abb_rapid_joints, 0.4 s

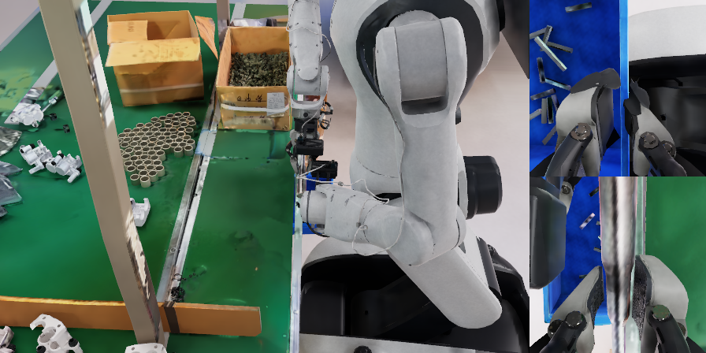R joints -2 -47 -52 -119 -41 6 25, 177 -98 19, -2 42 -91, 100 5 0, 21. L joints 94 -73 -40 -84 108 -37 -9, 97 -58 -69, -7 -73 -68, -100 3 7, 2. Camera 138 959 911, 10 -75 -65, -99 -13 0
T_ROB_R: MoveAbsJ [-2.4,-47.3,-52.4,-119.3,-41.5,6.4,24.9], vmax, fine, tool0;
T_ROB_R: g_MoveTo 20.8;
T_ROB_L: MoveAbsJ [94.0,-73.0,-39.8,-83.8,107.8,-37.2,-9.0], vmax, fine, tool0;
T_ROB_L: g_MoveTo 2.4;

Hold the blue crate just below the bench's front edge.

T_ROB_R: MoveAbsJ [-3.0,-46.7,-52.4,-120.1,-42.5,6.8,25.7], vmax, fine, tool0;
T_ROB_R: g_MoveTo 0.0;
T_ROB_L: g_MoveTo 0.0;
